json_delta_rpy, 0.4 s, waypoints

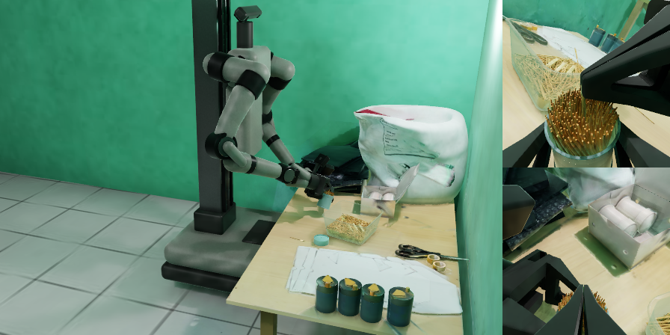R 356 40 115, 49 76 -42, 84 -54 0, 1. L 350 34 68, 56 -83 -5, -75 -53 40, 48. Base. Camera 688 -1746 848, -32 88 -34, 94 34 0

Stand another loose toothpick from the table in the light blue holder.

{"right": {"position": {"x": 0.2, "y": -0.1, "z": 0.2}, "rotation": {"roll": 0.0, "pitch": -0.1, "yaw": -0.1}, "grip": 0.17}, "left": {"position": {"x": 0.0, "y": 0.0, "z": -0.3}, "grip": 0.46}}
